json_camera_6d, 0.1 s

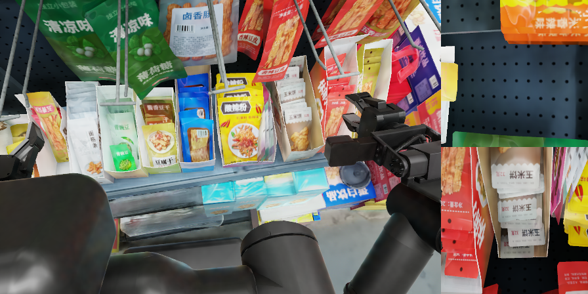R 283 -85 608, -14 -51 85, -10 -85 -52, 39. L -415 -36 567, -11 -87 48, 99 -10 5, 75. Camera 753, 1 -35 -94
{"right": {"position": [0.283, -0.085, 0.608], "rotation": [-0.985, 0.159, -0.068, -0.100, -0.845, -0.525], "gripper": 0.039}, "left": {"position": [-0.415, -0.036, 0.567], "rotation": [-0.007, -0.481, -0.877, 0.993, -0.104, 0.048], "gripper": 0.075}}

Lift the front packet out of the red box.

{"right": {"position": [0.284, -0.088, 0.613], "rotation": [-0.987, 0.147, -0.068, -0.093, -0.859, -0.504], "gripper": 0.030}, "left": {"position": [-0.412, -0.035, 0.566], "rotation": [-0.031, -0.473, -0.880, 0.995, -0.097, 0.018], "gripper": 0.090}}
